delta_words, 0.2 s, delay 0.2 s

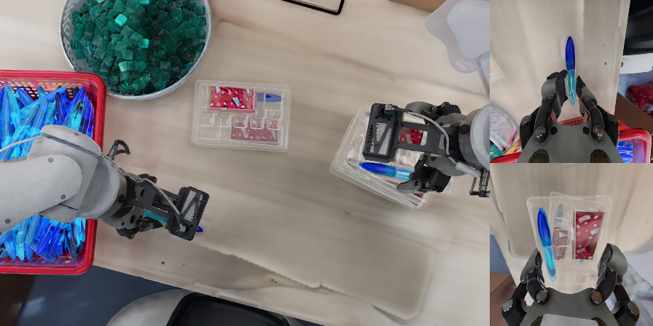R 231 807 145, -34 94 8, 22 0 97, 106. L -136 900 61, 35 93 -13, -34 -1 -94, 14. Camera 926, 0 99 16, 100 0 0

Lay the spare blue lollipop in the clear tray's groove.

R right 0 close 3 L right 46 up 62 away 52 ccw 6 close 4
